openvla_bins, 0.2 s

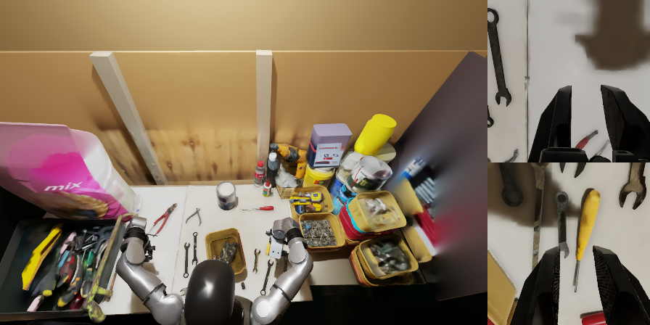R 145 378 946, -2 66 75, -98 -18 13, 23. L -408 397 863, 1 78 62, -99 10 -11, 21. Camera 1051, 2 -66 -75

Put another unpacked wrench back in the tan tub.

130 132 132 128 129 131 76 128 128 128 128 128 128 64
